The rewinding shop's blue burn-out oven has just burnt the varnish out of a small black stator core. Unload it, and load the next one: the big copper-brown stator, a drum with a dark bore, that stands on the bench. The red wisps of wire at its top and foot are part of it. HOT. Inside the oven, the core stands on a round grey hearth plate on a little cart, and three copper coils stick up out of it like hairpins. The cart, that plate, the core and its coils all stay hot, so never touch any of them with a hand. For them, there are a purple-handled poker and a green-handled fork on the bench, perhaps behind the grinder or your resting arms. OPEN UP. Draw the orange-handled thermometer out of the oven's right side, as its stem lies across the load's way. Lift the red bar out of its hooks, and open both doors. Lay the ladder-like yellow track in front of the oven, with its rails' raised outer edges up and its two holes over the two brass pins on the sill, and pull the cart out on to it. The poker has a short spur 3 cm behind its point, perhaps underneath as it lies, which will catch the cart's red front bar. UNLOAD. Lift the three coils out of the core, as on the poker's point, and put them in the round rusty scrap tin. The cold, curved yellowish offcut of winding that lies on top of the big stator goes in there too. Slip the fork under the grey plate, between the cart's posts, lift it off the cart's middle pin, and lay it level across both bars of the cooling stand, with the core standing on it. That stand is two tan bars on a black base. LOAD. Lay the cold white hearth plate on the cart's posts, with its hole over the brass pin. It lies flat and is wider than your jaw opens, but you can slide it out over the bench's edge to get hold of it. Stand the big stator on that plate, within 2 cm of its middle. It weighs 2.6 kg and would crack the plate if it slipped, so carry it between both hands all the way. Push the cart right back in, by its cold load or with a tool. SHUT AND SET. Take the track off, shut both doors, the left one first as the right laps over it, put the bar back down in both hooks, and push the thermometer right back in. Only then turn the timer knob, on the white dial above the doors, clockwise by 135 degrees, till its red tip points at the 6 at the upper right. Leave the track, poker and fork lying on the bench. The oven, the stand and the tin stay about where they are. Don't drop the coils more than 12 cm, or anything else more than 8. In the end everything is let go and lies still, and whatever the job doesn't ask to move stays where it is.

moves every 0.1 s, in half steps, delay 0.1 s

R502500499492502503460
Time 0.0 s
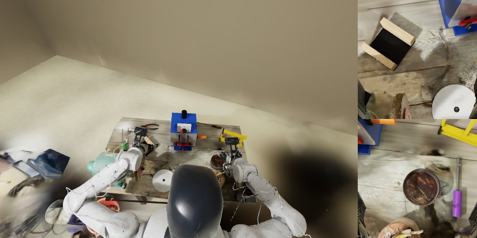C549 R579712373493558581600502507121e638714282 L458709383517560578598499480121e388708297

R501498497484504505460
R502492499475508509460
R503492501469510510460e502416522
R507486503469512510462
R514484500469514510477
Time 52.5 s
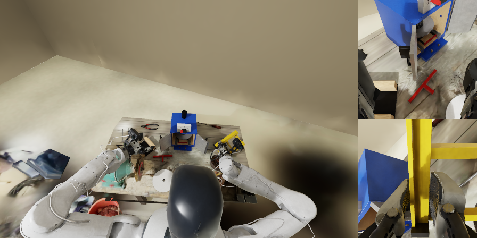C549 R575724394506539592560572465021e634682289 L462701382570523568569501428099e398647271

R461484472492486491490
R452492462485482488490
R450488465488482489490
R452488469489484490490
R443496463486482490490
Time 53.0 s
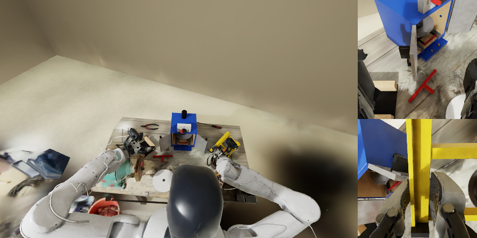C549 R565723385498550586571562466021e633677288 L462701382570523568569501428099e398647271

R442496461486482490490
R443500463486484490490
R440502462486484490490e464444514
R437504460485484491490e458436512
R464498477493490493490
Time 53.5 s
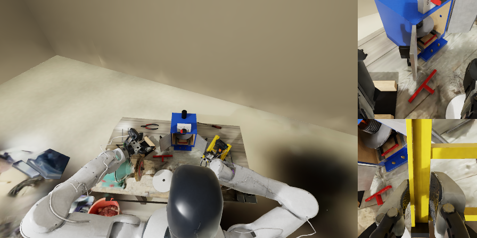C549 R550725375490564577581550469021e627669291 L462701382570523568569501428099e398647271

R464502480493490493490
R451512472485486491490e455452512
R436512467485484491490e442440513
R464500485493492493490
R461508487490490492490
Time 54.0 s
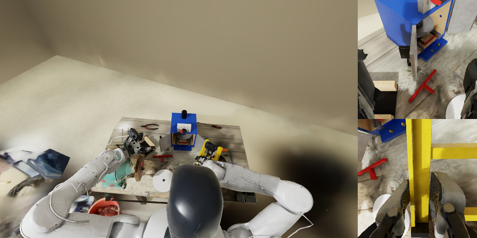C549 R538728367487573567587541472021e616658295 L462701382570523568569501428099e398647271

R448518485486486490490
R437524483484484489490e424454518
R440528491483484487490e412452518
R444528502487484482490
R448528507487486487490
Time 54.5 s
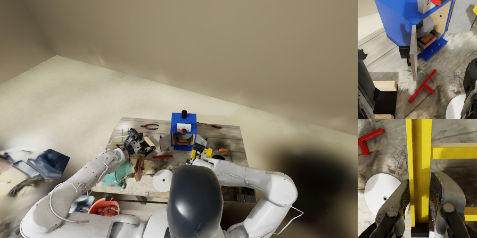C549 R524735362486583554594529479021e600650300 L462701382570523568569501428099e398647271

R444536509485486488490
R447540517486486485490e403492526
R445542518486486485490e393490518
R457538529488488481490
R457540537488490484490
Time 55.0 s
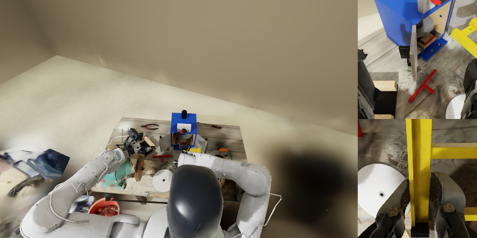C549 R510745364491592539598514489021e579650308 L462701382570523568569501428099e398647271

R454546536486490485490
R471532525491494489490e419512504
R481528526495496492490e430510497
R489526535498496489490
R487528536498498494490
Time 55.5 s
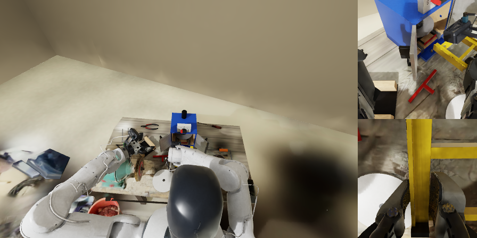C549 R502754371499596530600503496021e560656312 L462701382570523568569501428099e398647271

R489526524497498495490
R495520522
R498516520
R503512517
R503510512
